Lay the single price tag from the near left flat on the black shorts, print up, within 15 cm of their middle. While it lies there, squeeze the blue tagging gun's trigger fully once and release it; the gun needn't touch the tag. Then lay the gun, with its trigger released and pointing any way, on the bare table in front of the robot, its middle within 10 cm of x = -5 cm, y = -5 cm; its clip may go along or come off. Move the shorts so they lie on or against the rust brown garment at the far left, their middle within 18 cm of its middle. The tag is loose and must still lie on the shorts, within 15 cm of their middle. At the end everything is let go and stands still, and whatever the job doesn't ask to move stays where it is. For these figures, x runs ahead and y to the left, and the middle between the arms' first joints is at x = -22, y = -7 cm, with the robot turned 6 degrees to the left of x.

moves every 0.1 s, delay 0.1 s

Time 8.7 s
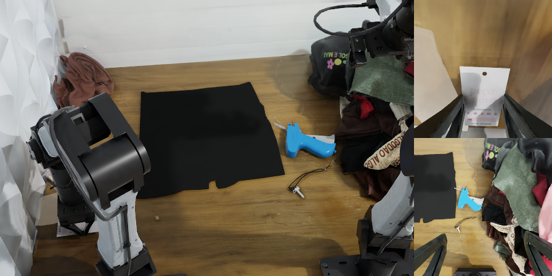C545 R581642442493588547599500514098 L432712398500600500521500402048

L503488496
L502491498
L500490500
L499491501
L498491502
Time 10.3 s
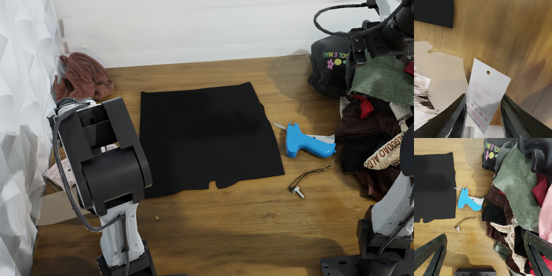C545 R581642442493588547599500514098 L444708407500600501530501404038

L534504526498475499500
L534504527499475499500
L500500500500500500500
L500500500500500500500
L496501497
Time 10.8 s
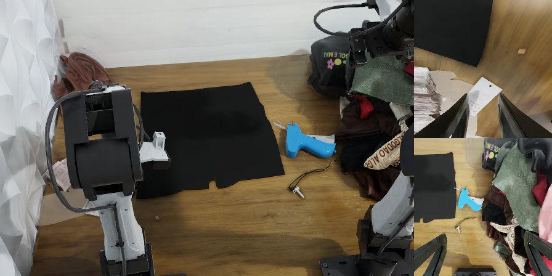C545 R581642442493588547599500514098 L453707414500600500542500409038

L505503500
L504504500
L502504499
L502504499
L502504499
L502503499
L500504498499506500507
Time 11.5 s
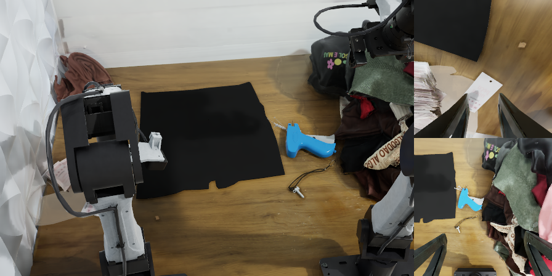C545 R581642442493588547599500514098 L453707413500600501541501409038

L498505497499513500507
L496506495499519500510
L495507494498523500506
L494507494499524500508
L493506495499525500506
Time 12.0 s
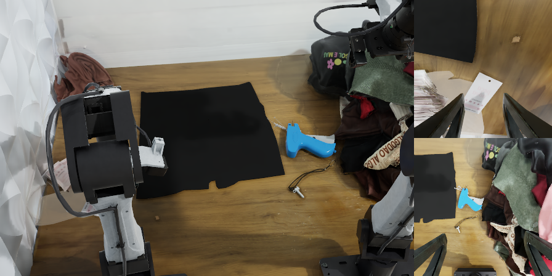C545 R581642442493588547599500514098 L452708412500600500523500403052

L494507494499526500509
L494506495499526500506
L494507494499526500508
L493506494499526500506
L495505495499519500500
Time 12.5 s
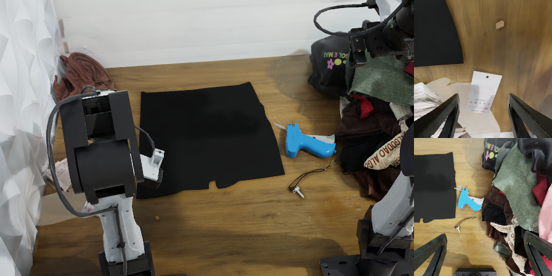C545 R581642442493588547599500514098 L450709411500600499494499400065

L496504497500512500500
L498504498500507500500
L498504498499504500500
L498503498
L498503498
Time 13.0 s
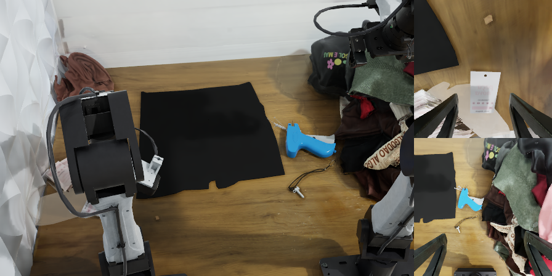C545 R581642442493588547599500514098 L450709411500600499485499401065

L498503498
L499502498
L499502498
hold
hold
